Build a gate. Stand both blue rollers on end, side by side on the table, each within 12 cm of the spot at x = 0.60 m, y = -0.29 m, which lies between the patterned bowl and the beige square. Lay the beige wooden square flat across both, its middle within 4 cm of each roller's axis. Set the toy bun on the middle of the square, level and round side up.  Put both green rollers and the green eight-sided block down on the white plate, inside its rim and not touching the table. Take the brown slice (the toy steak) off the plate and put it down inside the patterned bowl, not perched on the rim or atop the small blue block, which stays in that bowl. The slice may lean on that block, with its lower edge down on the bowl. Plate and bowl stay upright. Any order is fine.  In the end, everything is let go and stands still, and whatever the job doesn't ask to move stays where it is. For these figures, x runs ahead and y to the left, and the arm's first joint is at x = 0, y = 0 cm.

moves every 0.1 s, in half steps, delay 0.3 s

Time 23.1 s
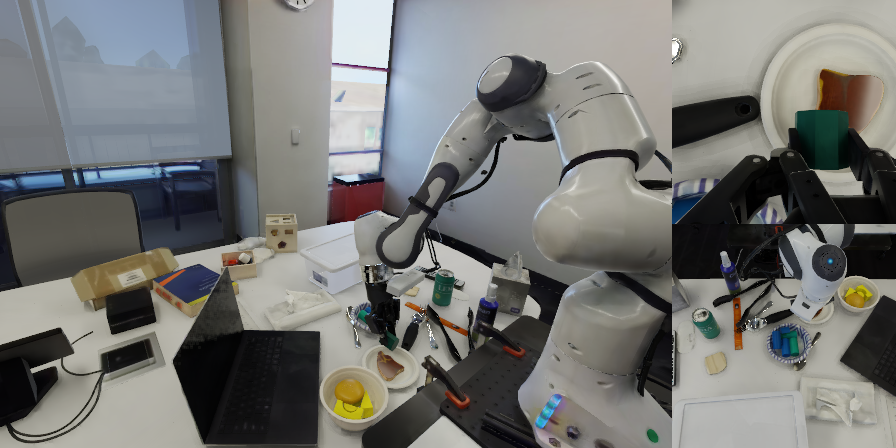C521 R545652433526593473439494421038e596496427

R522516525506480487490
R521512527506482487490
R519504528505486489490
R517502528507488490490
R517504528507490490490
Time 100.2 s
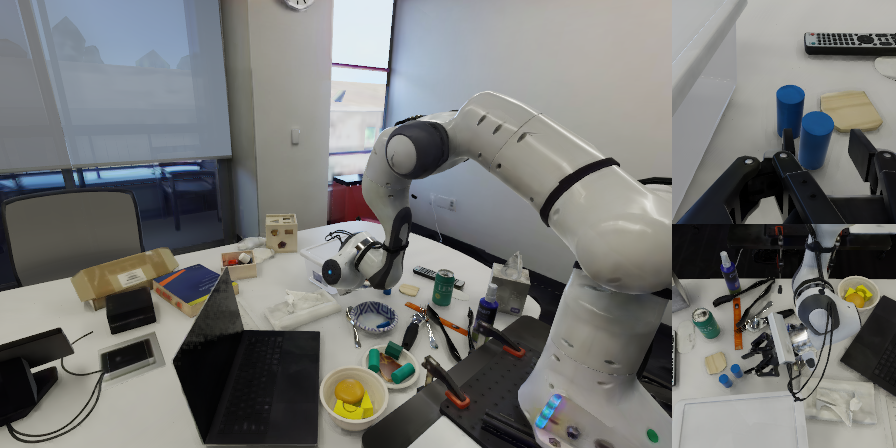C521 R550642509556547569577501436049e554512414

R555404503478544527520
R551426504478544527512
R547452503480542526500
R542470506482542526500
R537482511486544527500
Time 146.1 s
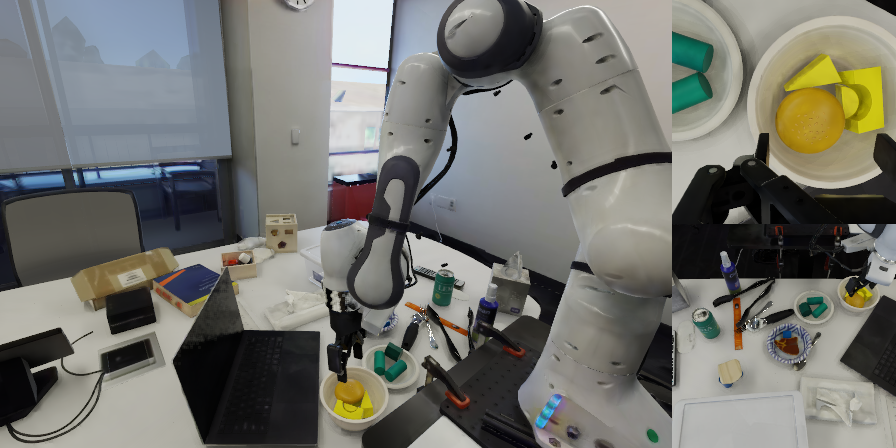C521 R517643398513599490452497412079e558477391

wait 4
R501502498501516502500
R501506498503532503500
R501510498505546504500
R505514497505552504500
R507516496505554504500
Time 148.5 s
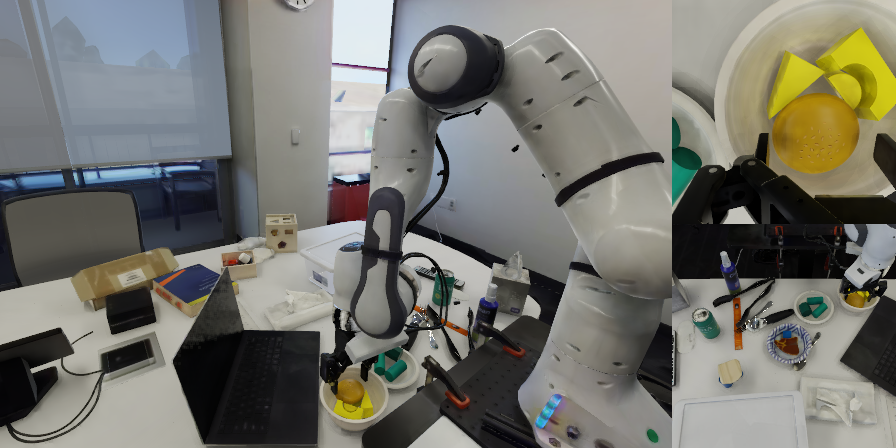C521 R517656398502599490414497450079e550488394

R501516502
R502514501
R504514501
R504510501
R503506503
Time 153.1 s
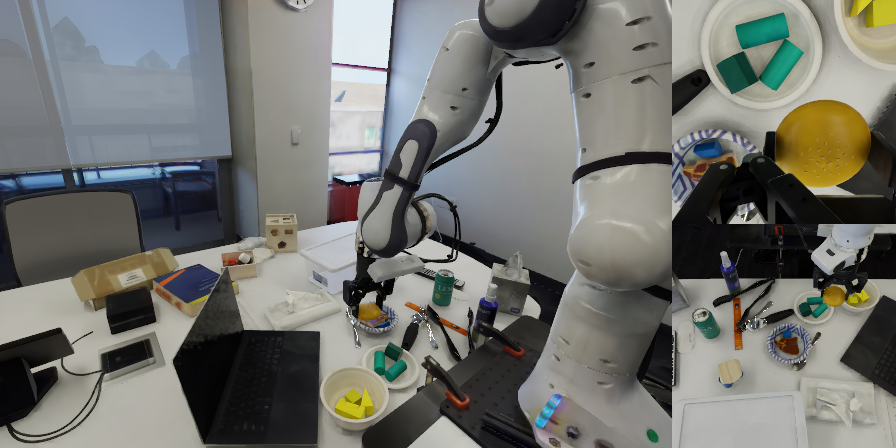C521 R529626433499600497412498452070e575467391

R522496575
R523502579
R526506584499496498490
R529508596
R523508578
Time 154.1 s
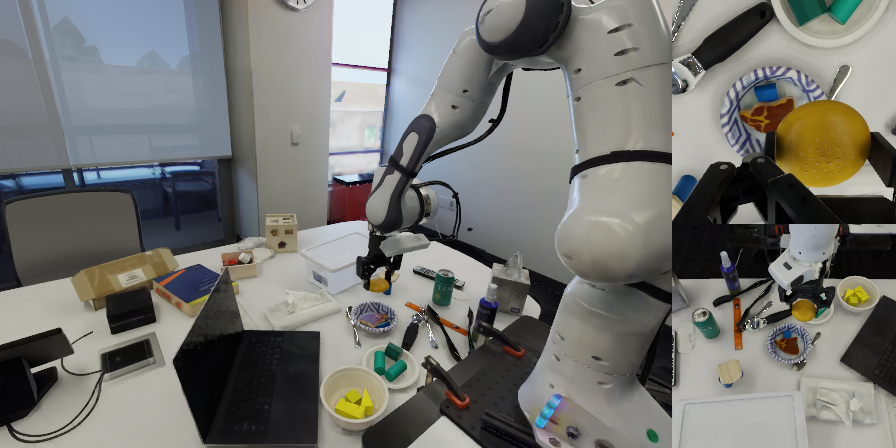C521 R537623459498600500412499452070e580470399

R528514585
R528514598499496496490
R523514579
R524518582
R526520584499496498490
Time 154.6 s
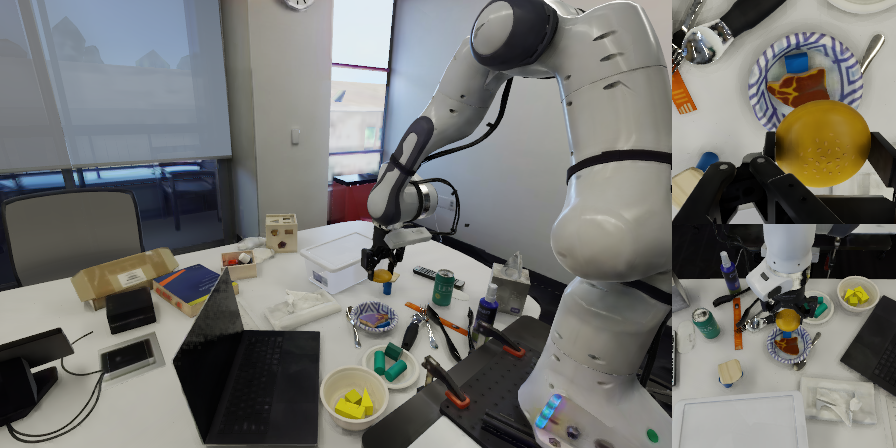C521 R542623473498600502413499452070e582473404

R531520596
R527518579
R529526581499498498490
R526532584
R527536593
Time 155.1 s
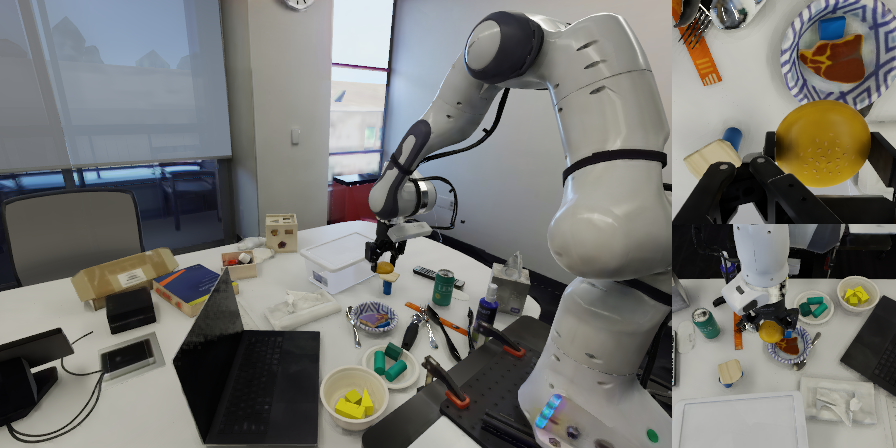C521 R546624487498600504413500451070e583478410

R522532575
R525540578499496498490
R526546582
R528554589499498498490
R525546574
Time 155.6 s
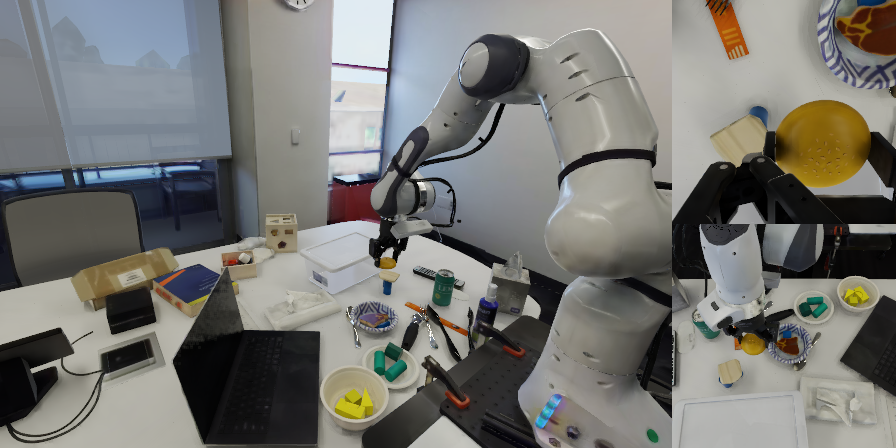C521 R550628499497600505413500451070e584485417

R526554574499498498490
R525556572
R523556571
R522550562
R520550552499498498490
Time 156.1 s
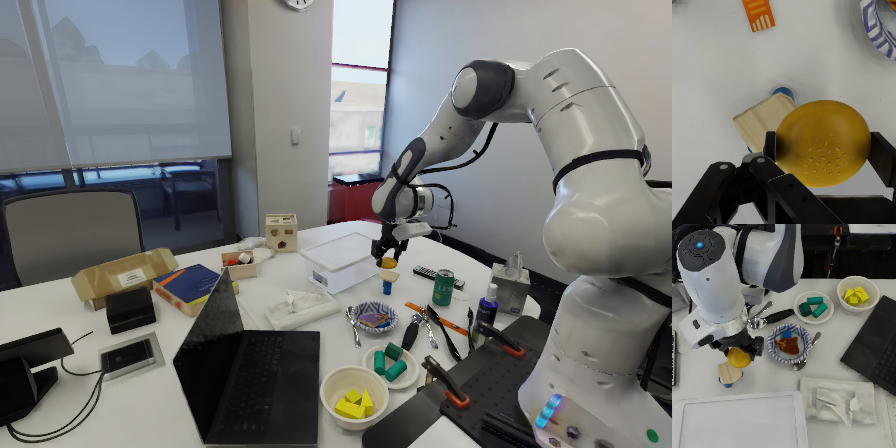C521 R553634511497600507413501451070e585494423

R519546541
R517544534
R517534528
R515532521
R515530515
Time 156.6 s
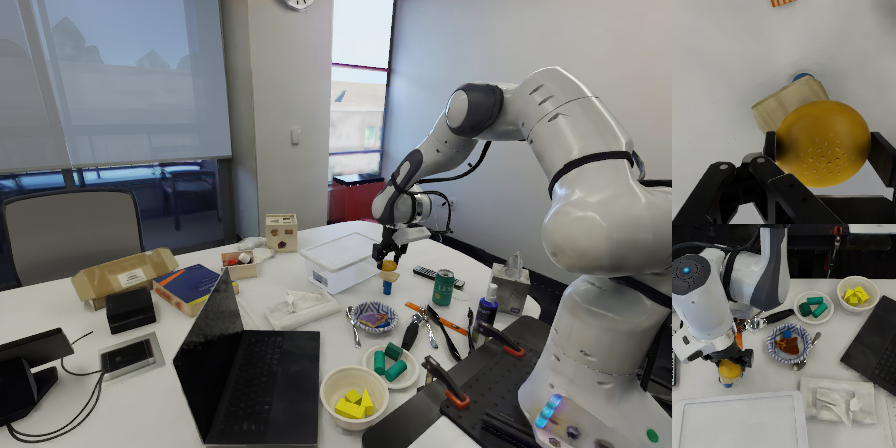C521 R555641518497600507413501451070e585502427

R515524513
R516524511
R516524511
R516524511
R516524511
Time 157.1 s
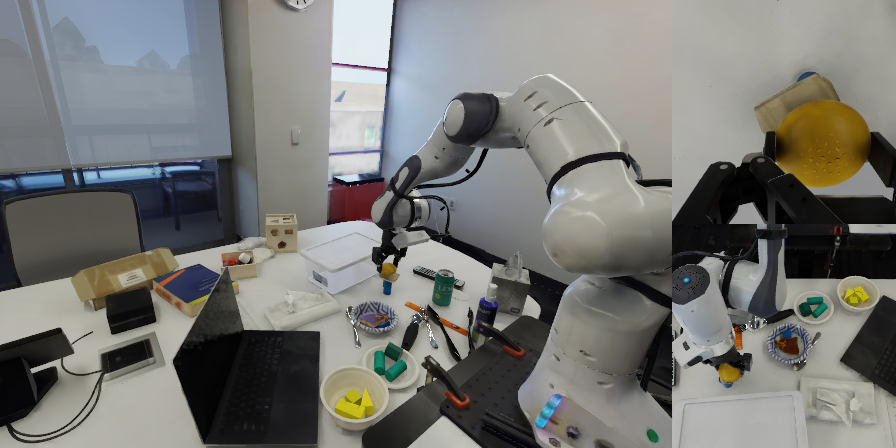C521 R555644519497600507413501451070e585505429

R516522511
R516522511
R514518510
R513516512
R513514512
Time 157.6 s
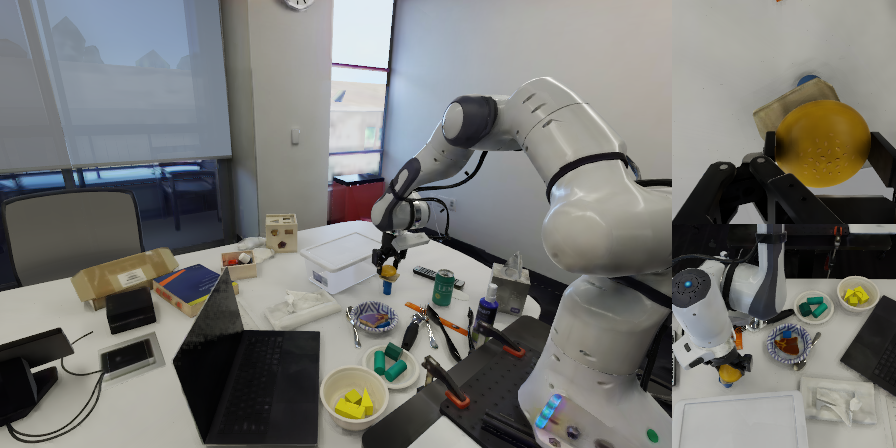C521 R555646519497600506413501451070e585507429

R513512512
R513512512
R513512512
R514512510
R510510507
R508506502
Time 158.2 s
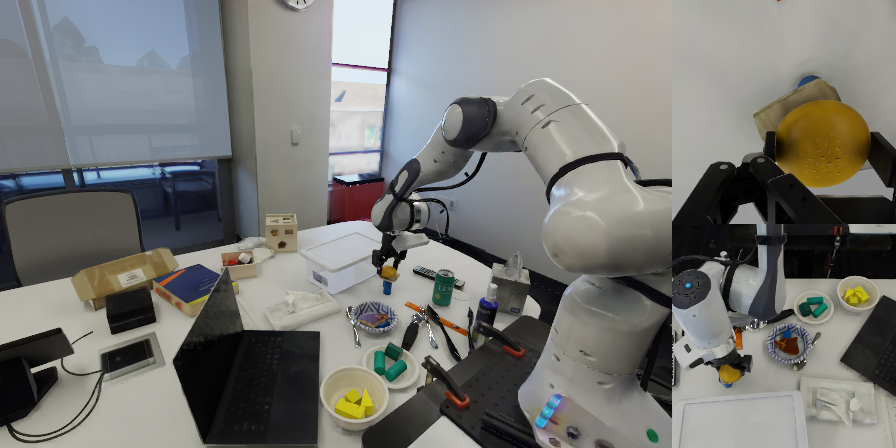C521 R555647520497600507413501451070e585508430

hold
R497498497
R495496496
R495496496
R497496497
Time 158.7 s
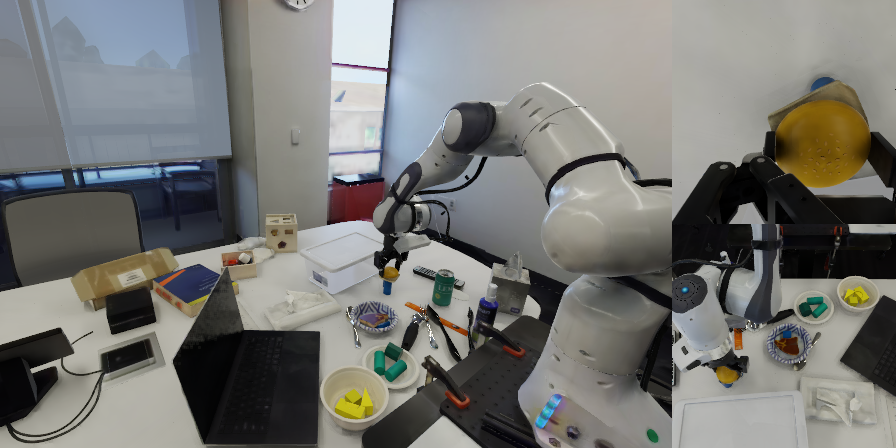C521 R557649521498600506413502450070e586509431

R499498496
hold
hold
hold
hold
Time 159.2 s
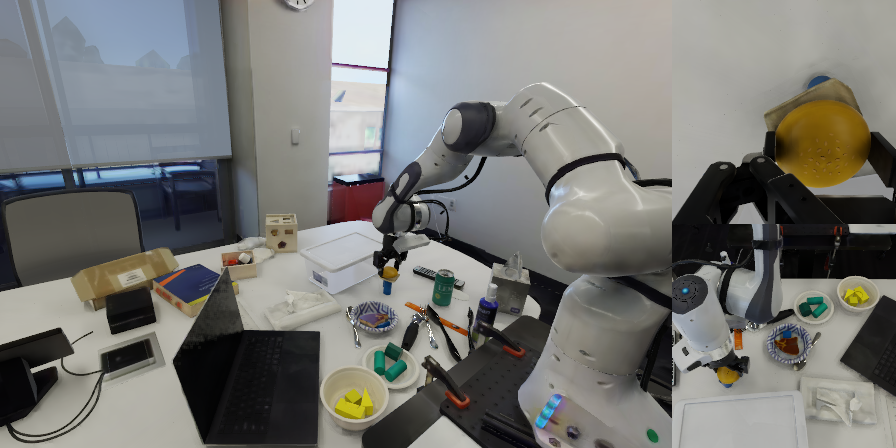C521 R557649520498600506413501450070e586509431

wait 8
R500496500
R500496500
hold
hold
hold
hold
hold
R499500502500500500514
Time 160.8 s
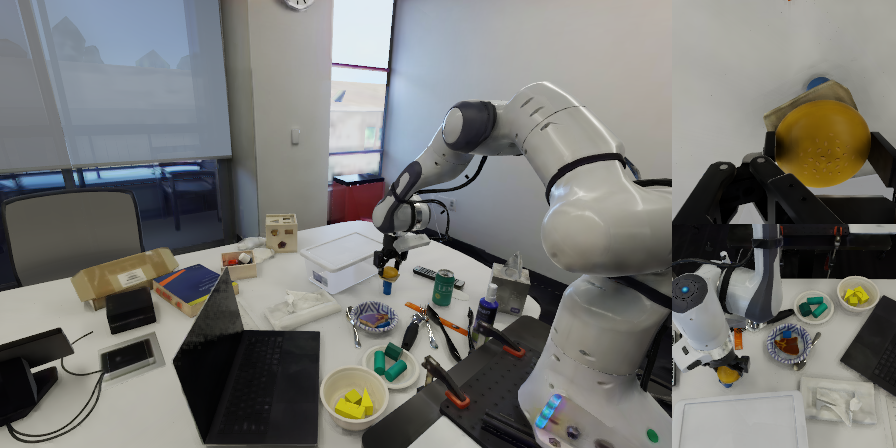C521 R557648520498600506413501451070e586509430

R499500502500500500514
R499500502500500500514
R499500502500500500508
hold
hold
hold
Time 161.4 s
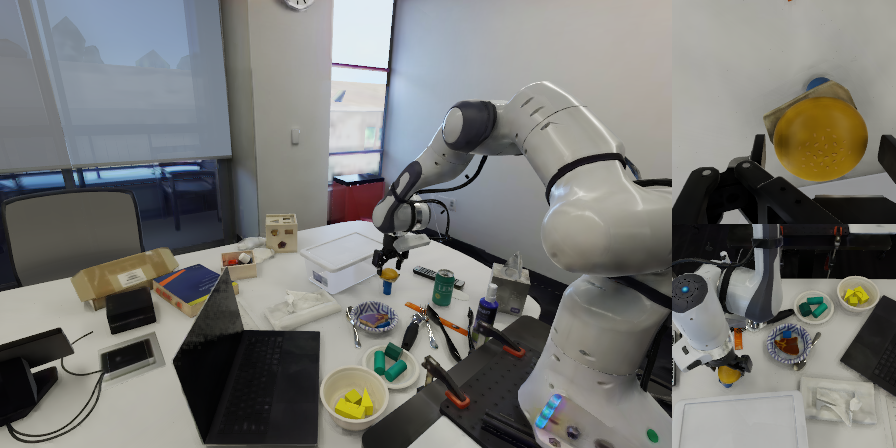C521 R557648520498600506413501451084e586508430

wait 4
R500490500
R500480500
R501450498
R502426492
R508402473
R513388456
R520384429
R527386408
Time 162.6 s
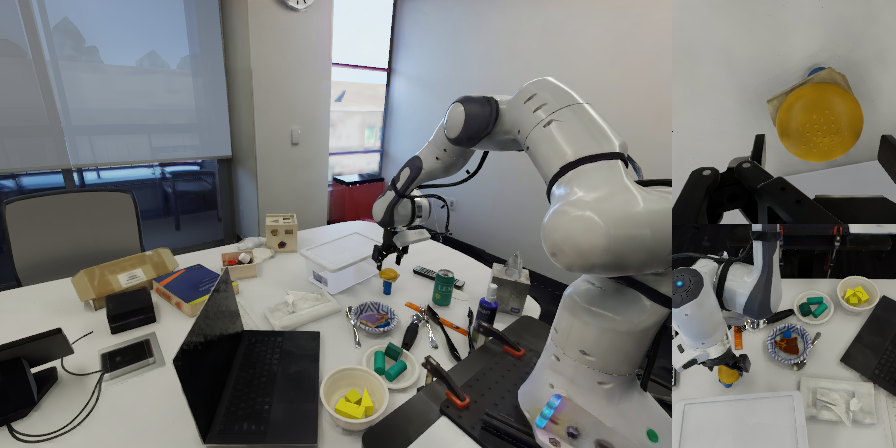C521 R556641522498600507413502451084e587503428

R526408410
R524428417
R517458440
R511480462
R506494479
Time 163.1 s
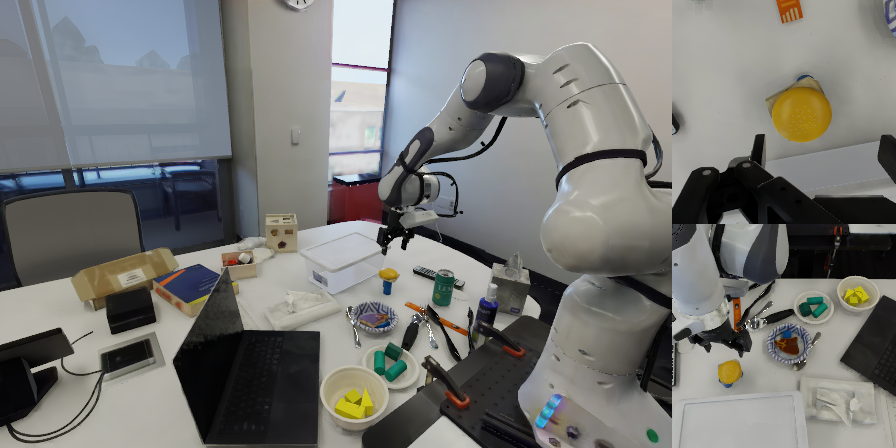C521 R559622512498600506413502450084e589488420

R503500490
hold
hold
R499496504
R497496503
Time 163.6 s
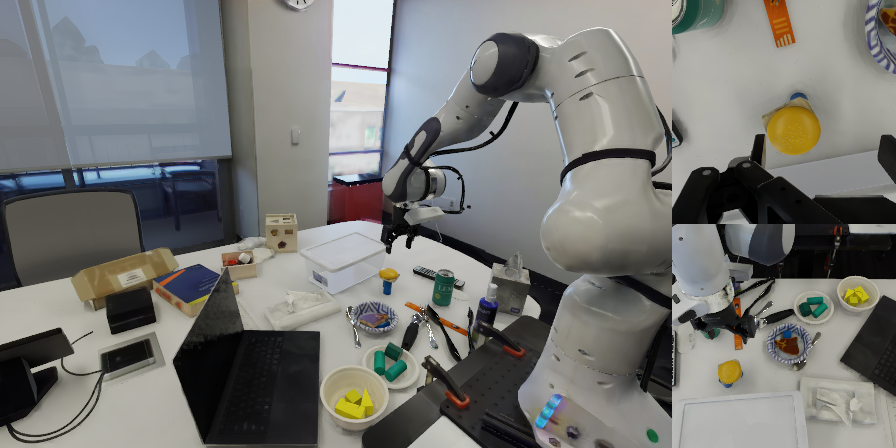C521 R560620507499600505413501450084e590482416

R498496501
hold
hold
hold
hold
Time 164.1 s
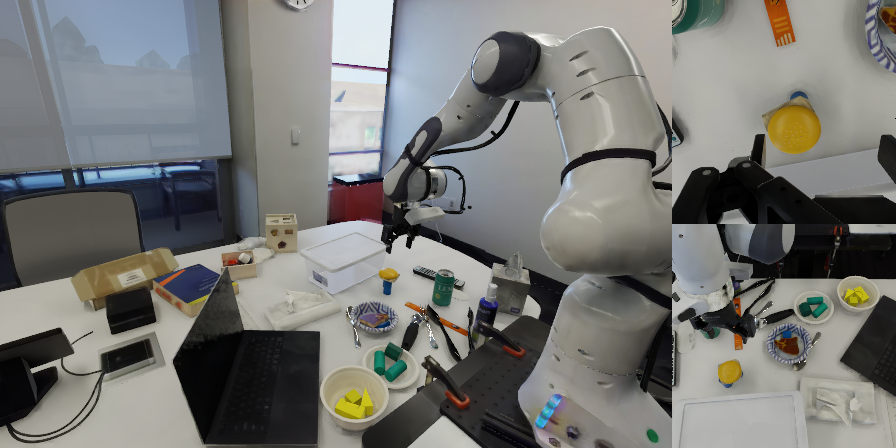C521 R560619507498600506413501450084e590482416

hold
hold
hold
hold
hold
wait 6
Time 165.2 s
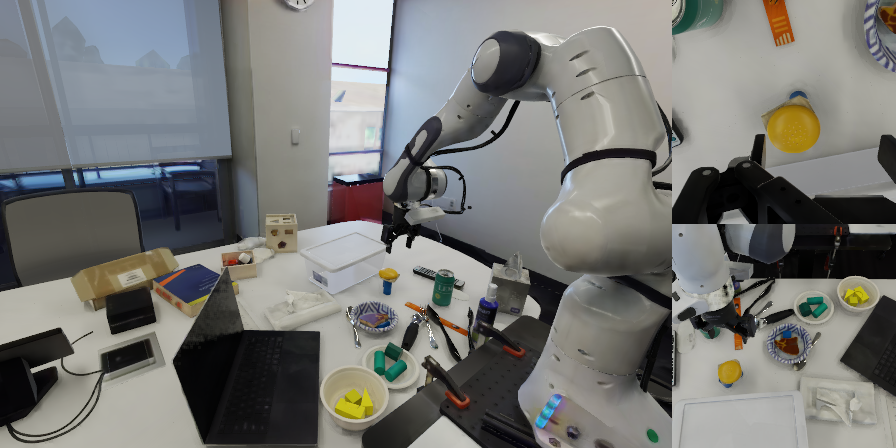C521 R560619507498600506413501451084e590481416

done
